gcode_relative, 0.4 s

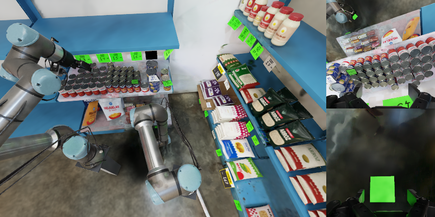R 305 49 43, 0 0 -100, -70 72 0, 84. L 369 371 938, 49 1 -87, -1 100 1, 88. Camera -109 -200 1453, 53 13 -84, 24 -97 0

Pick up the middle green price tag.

T1 G91 G1 X4.6 Y-0.1 Z-26.0 A0.0 B0.0 C0.0 S83.6
